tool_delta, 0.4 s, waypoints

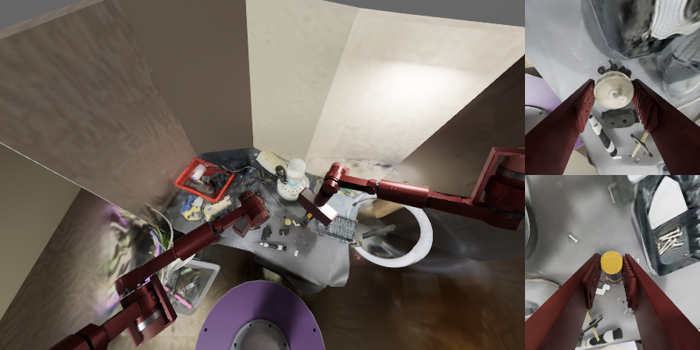R 230 820 277, 1 100 1, 69 0 -72, 21. L -46 816 234, 0 100 0, 54 0 84, 38. Base. Camera 866, 1 85 52, 100 -1 0

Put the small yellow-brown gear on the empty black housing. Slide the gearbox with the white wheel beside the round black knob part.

R500500500500500500490 L495514505500500451497 B500500500
